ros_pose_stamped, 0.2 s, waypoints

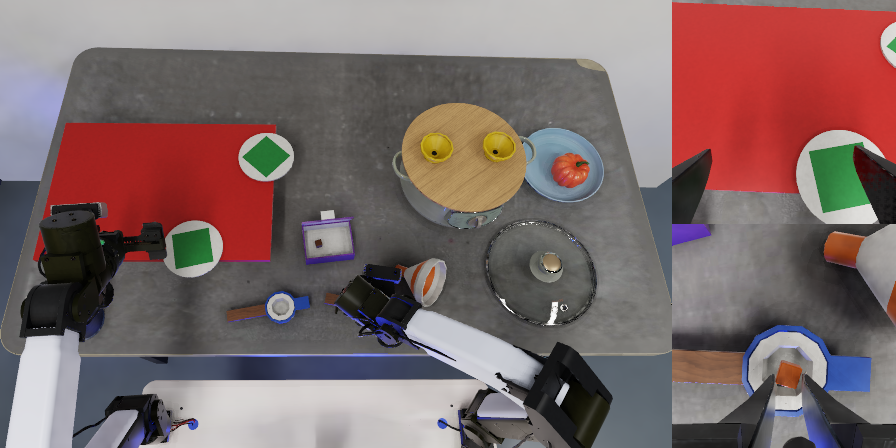R 209 -118 48, 33 -6 -94, -15 -99 0, 15. L 299 319 243, 70 5 -71, 7 -100 0, 87. Camera -1 -3 993, 38 -3 -92, -1 -100 3
right_pose: {position: {x: 0.2092, y: -0.1183, z: 0.0475}, orientation: {x: 0.982, y: -0.074, z: 0.171, w: 0.015}}
right_gripper: {position: 0.0151}
left_pose: {position: {x: 0.2993, y: 0.3191, z: 0.2433}, orientation: {x: -0.924, y: -0.034, z: -0.380, w: 0.011}}
left_gripper: {position: 0.0872}

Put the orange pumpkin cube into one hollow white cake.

right_pose: {position: {x: 0.2092, y: -0.1174, z: 0.0413}, orientation: {x: 0.983, y: -0.071, z: 0.170, w: 0.014}}
right_gripper: {position: 0.0011}
left_pose: {position: {x: 0.2992, y: 0.3188, z: 0.2434}, orientation: {x: -0.924, y: -0.033, z: -0.381, w: 0.011}}
left_gripper: {position: 0.0882}
